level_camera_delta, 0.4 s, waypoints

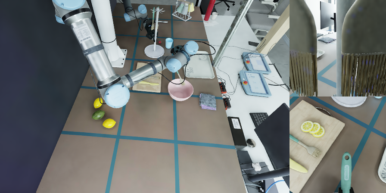R 242 796 805, -6 92 38, 91 -10 39, 14. L 109 873 1274, 40 36 -84, -90 0 -43, 19. Camera 1005, 0 82 57, 100 -1 0

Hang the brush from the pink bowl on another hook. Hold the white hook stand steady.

R483473534516518463487 L500500500500500500481
